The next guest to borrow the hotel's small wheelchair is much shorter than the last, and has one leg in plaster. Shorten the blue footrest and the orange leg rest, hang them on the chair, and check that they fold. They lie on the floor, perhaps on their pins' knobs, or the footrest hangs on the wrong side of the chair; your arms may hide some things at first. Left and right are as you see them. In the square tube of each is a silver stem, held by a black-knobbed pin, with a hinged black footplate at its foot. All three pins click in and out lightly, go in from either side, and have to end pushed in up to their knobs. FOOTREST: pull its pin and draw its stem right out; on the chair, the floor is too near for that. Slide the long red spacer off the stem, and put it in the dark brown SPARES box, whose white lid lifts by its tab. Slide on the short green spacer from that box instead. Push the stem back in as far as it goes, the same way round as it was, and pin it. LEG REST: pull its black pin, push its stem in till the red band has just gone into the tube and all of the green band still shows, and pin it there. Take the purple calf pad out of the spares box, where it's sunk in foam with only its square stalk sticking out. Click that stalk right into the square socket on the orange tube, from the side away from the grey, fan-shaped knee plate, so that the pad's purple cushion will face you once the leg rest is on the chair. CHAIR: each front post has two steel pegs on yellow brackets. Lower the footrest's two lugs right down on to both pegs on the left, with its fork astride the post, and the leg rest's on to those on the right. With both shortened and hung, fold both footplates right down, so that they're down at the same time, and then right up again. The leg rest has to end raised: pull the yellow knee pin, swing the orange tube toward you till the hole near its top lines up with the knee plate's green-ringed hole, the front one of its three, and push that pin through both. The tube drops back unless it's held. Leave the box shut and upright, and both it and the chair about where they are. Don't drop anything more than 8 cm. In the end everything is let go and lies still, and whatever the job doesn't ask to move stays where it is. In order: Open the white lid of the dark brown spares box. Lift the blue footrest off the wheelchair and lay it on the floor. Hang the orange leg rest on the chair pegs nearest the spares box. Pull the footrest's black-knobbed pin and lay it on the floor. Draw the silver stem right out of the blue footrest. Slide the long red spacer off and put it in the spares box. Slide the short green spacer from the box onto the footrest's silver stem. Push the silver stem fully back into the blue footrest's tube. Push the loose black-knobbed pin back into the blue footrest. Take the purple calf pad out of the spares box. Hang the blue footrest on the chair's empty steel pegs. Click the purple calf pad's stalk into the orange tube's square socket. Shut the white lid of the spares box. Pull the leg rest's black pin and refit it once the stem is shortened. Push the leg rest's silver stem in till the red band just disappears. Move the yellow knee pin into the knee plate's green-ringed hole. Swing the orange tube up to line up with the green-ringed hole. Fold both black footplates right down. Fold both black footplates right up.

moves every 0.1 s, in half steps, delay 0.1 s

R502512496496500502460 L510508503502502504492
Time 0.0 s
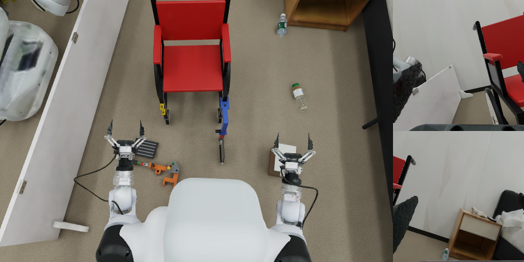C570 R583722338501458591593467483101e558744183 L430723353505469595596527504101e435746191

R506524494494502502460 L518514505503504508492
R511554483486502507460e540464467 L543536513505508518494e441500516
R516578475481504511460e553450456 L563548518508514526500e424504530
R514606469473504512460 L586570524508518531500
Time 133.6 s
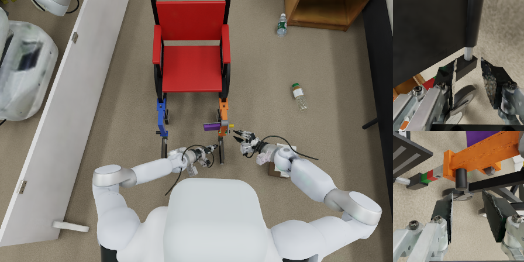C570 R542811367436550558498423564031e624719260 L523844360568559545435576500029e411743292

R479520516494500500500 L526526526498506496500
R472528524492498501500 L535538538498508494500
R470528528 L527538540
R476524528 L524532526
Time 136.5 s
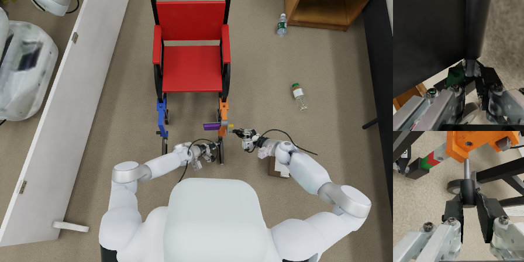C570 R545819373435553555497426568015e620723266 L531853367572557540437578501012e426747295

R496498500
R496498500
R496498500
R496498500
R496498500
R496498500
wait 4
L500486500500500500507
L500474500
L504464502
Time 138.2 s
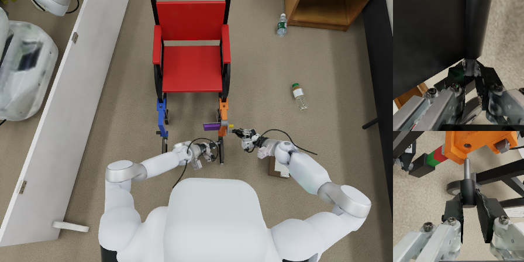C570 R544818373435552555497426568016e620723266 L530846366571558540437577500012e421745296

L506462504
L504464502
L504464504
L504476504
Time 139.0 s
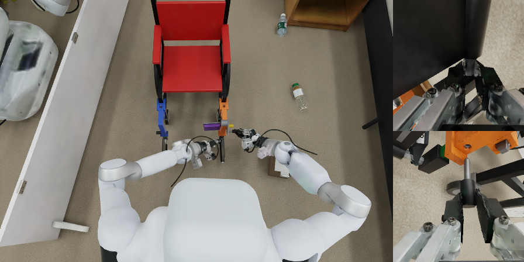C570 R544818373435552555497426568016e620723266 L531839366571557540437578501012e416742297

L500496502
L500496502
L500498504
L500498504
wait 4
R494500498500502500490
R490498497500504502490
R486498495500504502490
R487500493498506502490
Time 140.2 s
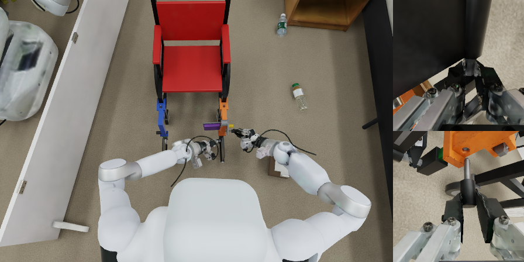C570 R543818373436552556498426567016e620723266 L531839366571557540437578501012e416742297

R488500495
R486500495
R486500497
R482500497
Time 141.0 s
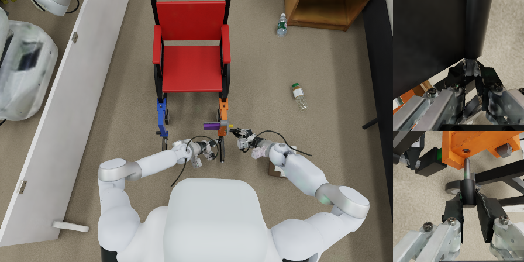C570 R542819374440554559500426568016e620724265 L531839366571557540437578501012e416742297

R435488483500494506490
R426486479501492508490
R428486479501490510490 L504498500
R430486479499490510490 L504498500
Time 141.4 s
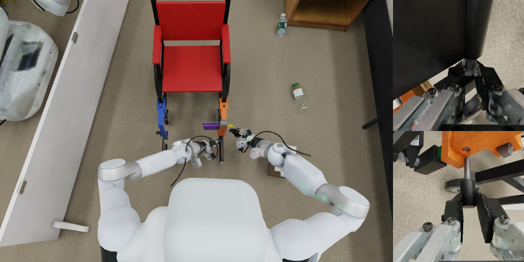C570 R541819374442555560500426567016e620724265 L530839367571557540437578501013e415742297

R430486479499490510490 L504498500
R432486479499490510490 L506498500
R432486479499490510490 L506498500
R432486479501490510490 L506498500
R432486479501490510490 L506498500
R432486479499490510490 L506498498
R432486479499490510490 L506498498
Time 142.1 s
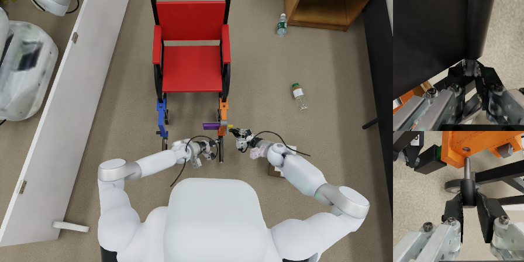C570 R541819374442555560500426567016e619724265 L530839367571557540437578500012e415742297

R432486479499490510490 L506498500
R432486479499490510490 L506498500
R432486479499490510490 L506498498
R432486479501490510490 L506498498
R432486479501490510490 L506498500
R432486479499490510490 L506498500
R500500500500500500490 L506498498
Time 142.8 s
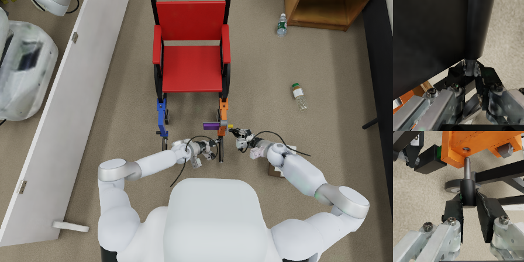C570 R541819374442555560500426567016e620724265 L530839367571557540437578500012e415742297

L506498498
R492498497 L506498500
R490498497 L506498500
R498498496 L506498498
R504498496 L506498498
R501494488501496508490 L506498500
R499492480499494512490 L504498500
R497498482499496510490 L504498498
R493500490 L504498498
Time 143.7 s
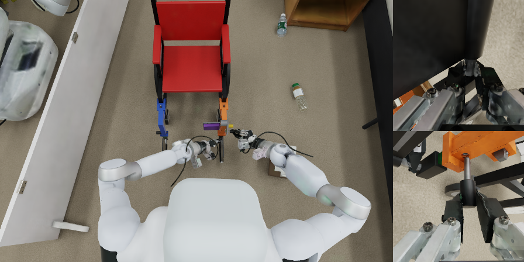C570 R541818372438552559501426567016e620723265 L531839367571557540437578500012e416742297

R498502496
hold
hold
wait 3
R498500500 L500502500500500500490
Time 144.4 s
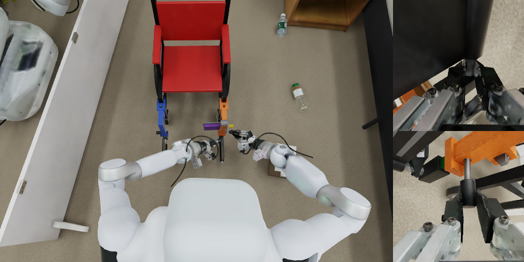C570 R541818371437551558502426567016e620724264 L531838367571557540437578501012e416742297

R496500500
R490500499
R484500499
R482500499
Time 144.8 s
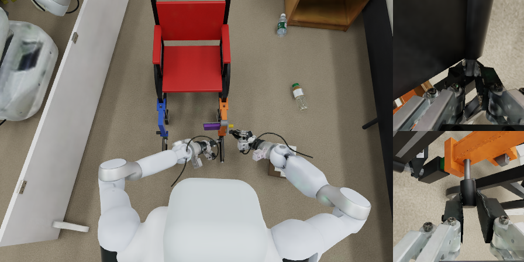C570 R540818371437551559502426567016e620724264 L531838367571557540437578501012e416742297

R476500498
R480500497
R484500497
R490500499
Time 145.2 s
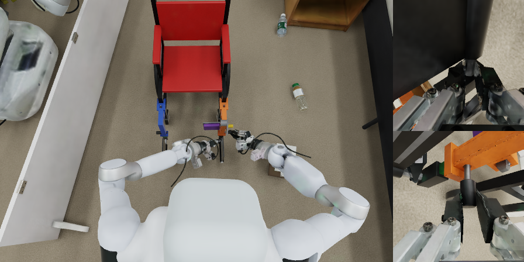C570 R538818371437551559503426567016e620724264 L531839367571557540437578500012e416742297

hold
hold
R490500499
R480500497
R476498496
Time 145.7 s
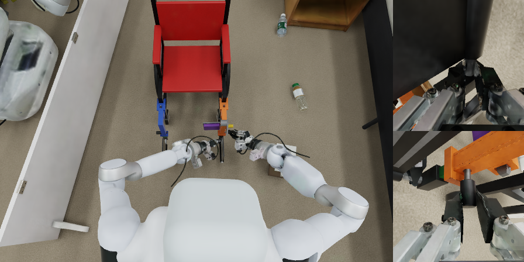C570 R537818371437551559503426567016e619725265 L531839367571557540437578500012e416742297

R477498494
R475496494
R469496492
R473496492
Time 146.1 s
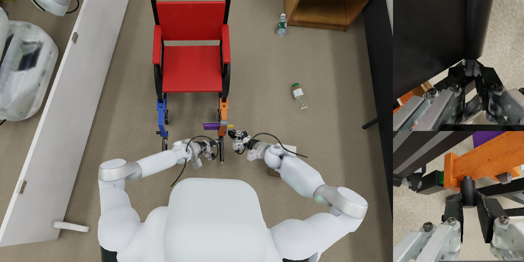C570 R535818372438552559502426567016e619725265 L531839367571557540437578500012e416742297

R477496492
R481496491
R481496491
R481496491
R483496491
R483496491
R481496491
R481496491
R483496491
R483496491
R481496491
R481496491
R483496491
R483496491
R483496491500496502519
R481496491500496502519
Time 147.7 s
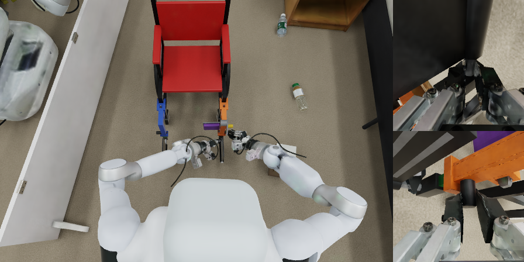C570 R534818371438552559502426567016e619726265 L531839366571557540437578500012e416742297

R483496493500498502516
R500506496498500500506
R500508494
R500510494
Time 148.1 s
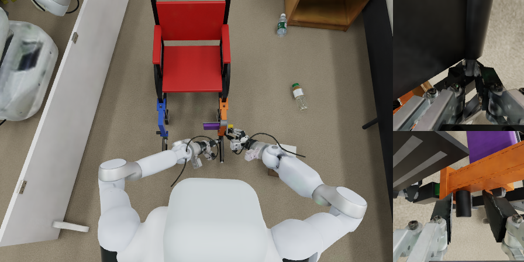C570 R531816371437550559503425566032e619726265 L531839367571557540437578500012e416742297

R500510494
R516496477
R533482462
R543464461
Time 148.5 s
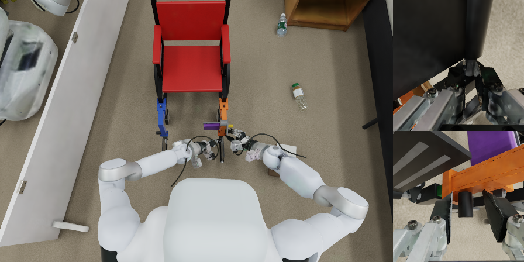C570 R533815369436550558502426567033e620724264 L531839366571557540437578501012e416742297

R544452471
R533434486504500498500
R526424494506500496500
R516418505508500495500
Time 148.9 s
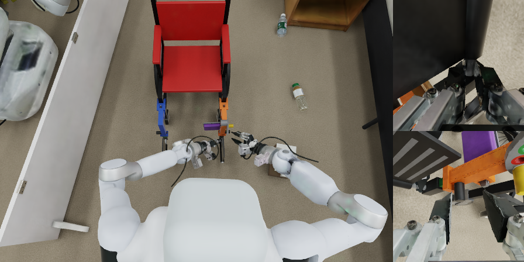C570 R539805363437551558501426567033e627715257 L531839366571557540437578501012e416742297

R513416511508502497500
R511440511
R509460507504500498500e507490485
R508484505e501500490
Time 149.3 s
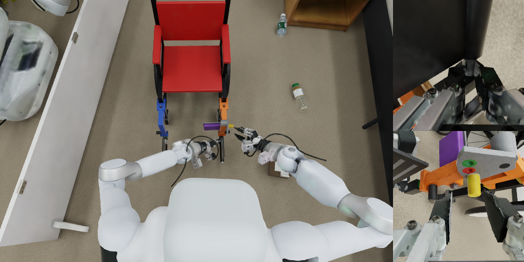C570 R541792363437550560500423564033e631708254 L531839366571557540437578501012e416742297

R508494505
R508502503
R508502503
R508502503
R508502503
R508500503
R506500502
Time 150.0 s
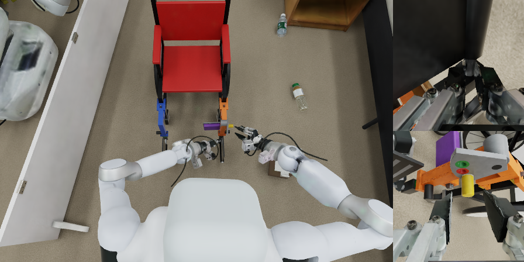C570 R541790364437550560500423563033e631708253 L531839366571557540437578501012e416742297

hold
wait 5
R496504506 L500502500
R495506510
R486512523 L500502502500500500514
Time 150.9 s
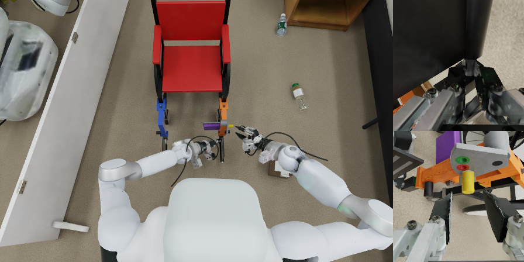C570 R542791364438550560500423564033e631709253 L531839366571557540437578501012e416742297

R480518533500502498500 L500502502500500500506
R474520534
R472518528 L498508494
R483512517500500500467 L498508496
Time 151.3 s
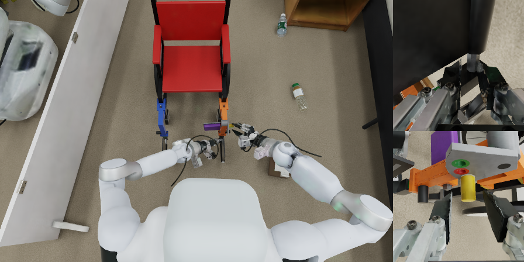C570 R538795370439551561500423564033e628714257 L531838367572556540438578501019e416742297

R492504507500500500467 L498506496
R498500502500498500477 L498506496
R498500500500498500485 L498506496
R498500500500500500485 L498506496
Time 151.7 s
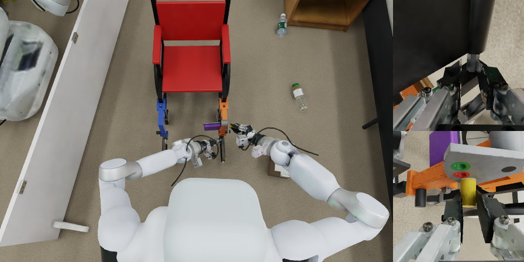C570 R537796371439551561500423564016e627715259 L531838367572557540438578501019e416742297

R498500500500500500485 L498506496
L498506496
L498506496
L498506496
L498504496
L498502496
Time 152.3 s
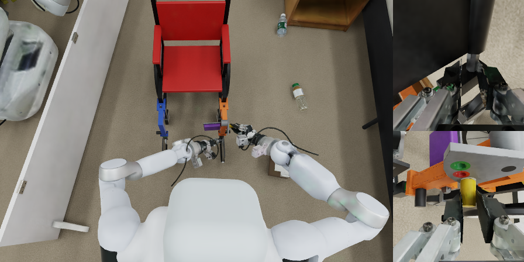C570 R537796371439551561499423564016e627715259 L531838367572557541438578501018e416742297

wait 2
L500502496
L500502496
hold
R514500501
R528500500
R542500501
R546500501
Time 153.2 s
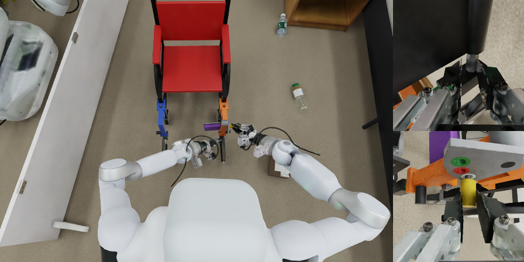C570 R539796371438550560500423564016e627715259 L531838367572557541438578501018e416742297

R542500501
R542500501
R528500502
R512498503
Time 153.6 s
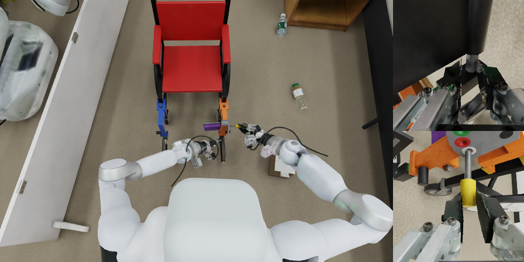C570 R547796371439551560499423564016e629712257 L531838367572557540438578501018e416742297

R500496502
R500496502
R500496502
R500496500
R500496502
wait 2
R499494492 L500500502500500500482
R501490486 L500500502500500500482
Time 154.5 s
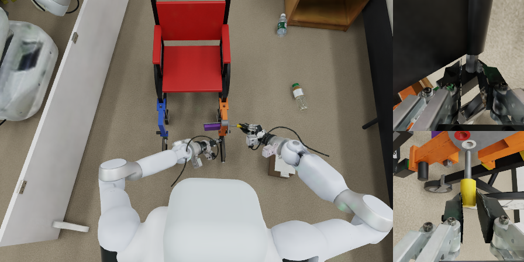C570 R547796371439551561499423564016e629712256 L531839367571557540437578501015e416742297

R503490480500498500490 L502498502500500500489
R501490480 L502498502500500500489
R501490480 L503496484490500499489
R501492480500498500490 L504492466482500499490
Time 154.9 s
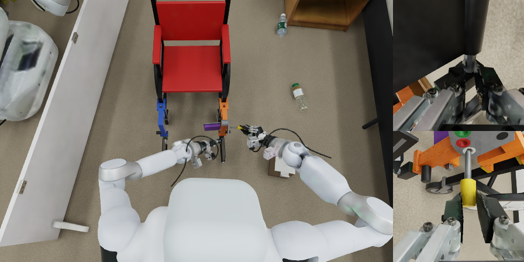C570 R548794368438551560499423564016e630709254 L531839366571558540437578499012e416742297

R501492480 L503490456478500500490
R501492480500498500490 L503488456478500498490
R499496486 L505486458478500498490
R499500492 L505484458478500498490
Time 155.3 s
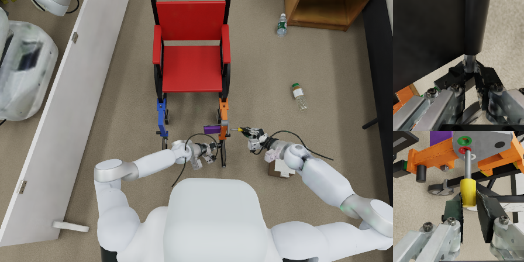C570 R548792365438551560498423564016e631707253 L531838358571563530438577487012e412741296

R500500496 L505482458476500498490
L505480458476500498490
L503478462478500500490
L503478462478500500490
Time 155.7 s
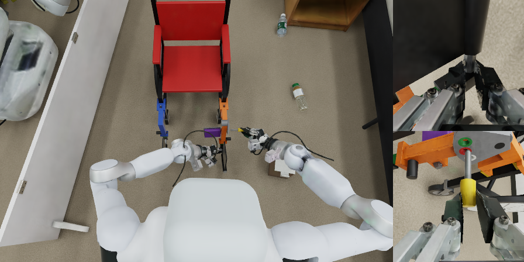C570 R548792365438551559498423564016e632707252 L531835349572567519438574474012e409740295

L505476464478502498490
L505474464478502498490
L504472466478500500490e491500491
L504470466478500500490e491502491
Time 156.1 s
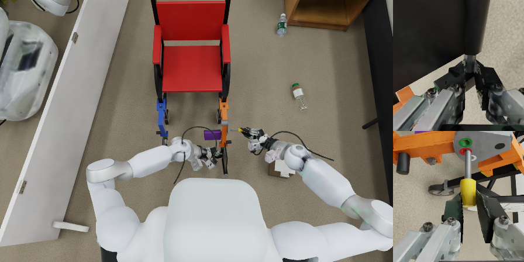C570 R548792364438551559498423564016e632707252 L531831342572569509438570463012e407738295

L506468466478500498490
L506466468478500498490
L504464470478500498490
L504464472478500498490
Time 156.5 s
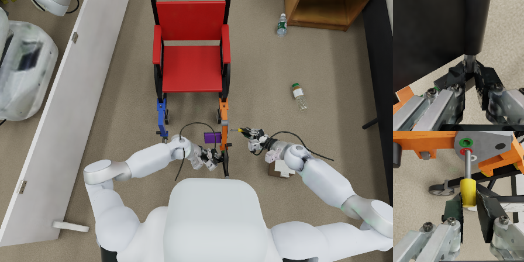C570 R548792364437551559498423564016e632707252 L531825333572569496439562451012e405738294

L504464474480500497490
L504462476480500499490
L503474486488500499490
L504488498
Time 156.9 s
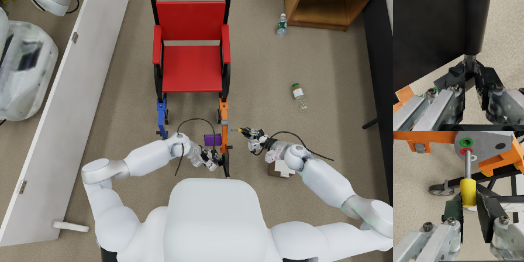C570 R548792364437551559498423564016e632707252 L531819328572567486439554442012e404737295

L504494504
L506494504
L506494504
L506494504
L506494504
L504494502
L504494502
L502496502
L502496500
L502496500
L502496500
L502496502
L502496502
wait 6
R498500498500498498490 L500496498498500500490
R496500496 L500492494494500500490
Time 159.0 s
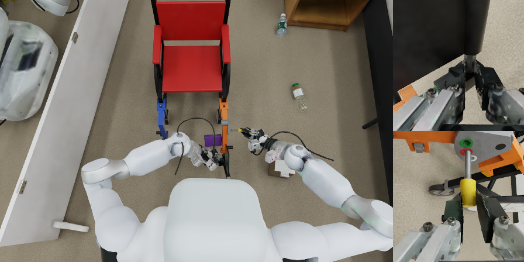C570 R548792364437551559498423564016e632707252 L532818327573567485439553441012e404737295

R492498497 L500494496
R488498501
R484498501
R480500499
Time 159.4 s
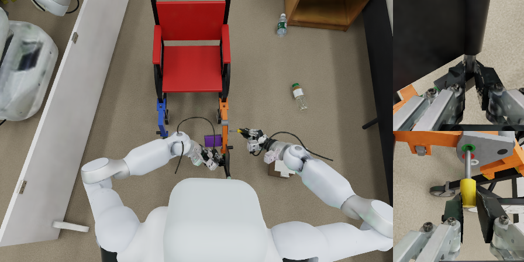C570 R547792364438551559497423564016e632707252 L532817327573566484439552440012e404737295

R478498500
R480498499
R484500499
R490500499
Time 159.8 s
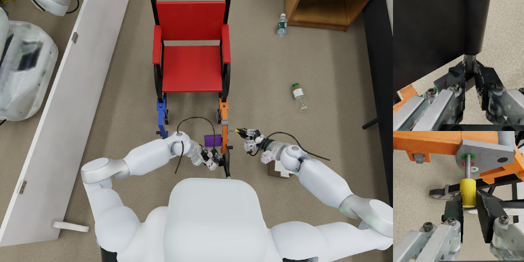C570 R544792364438551559497423564016e631708253 L532817327573567484439552440012e404736296

R494500498
R496500500
R496500500
R496500498
R496500498
R496500500
R496500500
R496500500
R496500500
R496500498
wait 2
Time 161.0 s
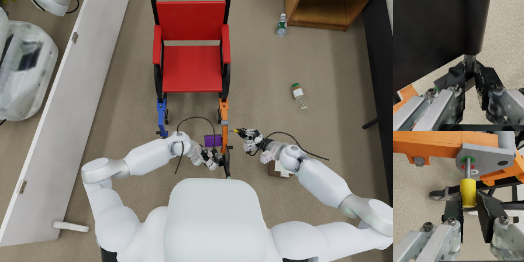C570 R543792364438551559497423564016e631708253 L532817327573567484439552440012e404736296

hold
R488500499
R478500498
R472498498
R474498498
R476498496
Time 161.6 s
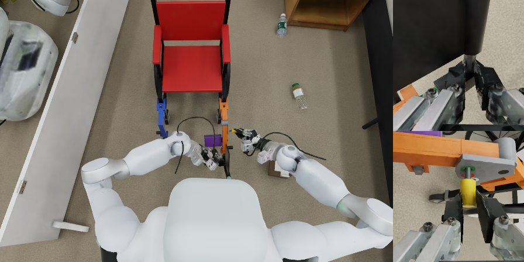C570 R540792364438551559497423564016e630709254 L532817327573567484439552440012e404736296

R476498496
R475498494
R473496494
R481496493
